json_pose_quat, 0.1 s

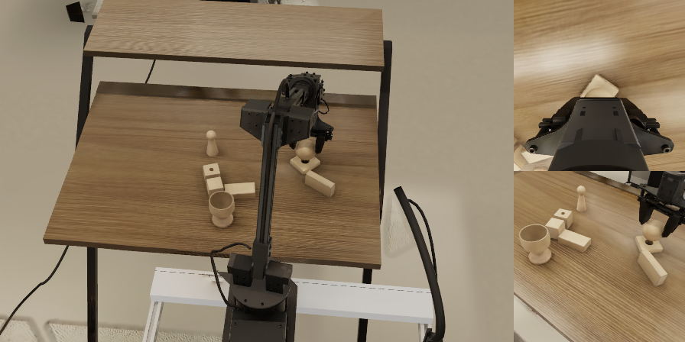R 352 -68 57, 1 -1 -100, -20 -98 1, 40. Camera -663 -49 1091, 67 5 -74, 7 -100 -1
{"arm": {"position": [0.352, -0.068, 0.057], "rotation": [0.004, 0.995, -0.099, 0.006], "gripper": 0.040}}

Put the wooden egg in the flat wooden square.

{"arm": {"position": [0.352, -0.069, 0.051], "rotation": [0.004, 0.995, -0.103, 0.001], "gripper": 0.030}}
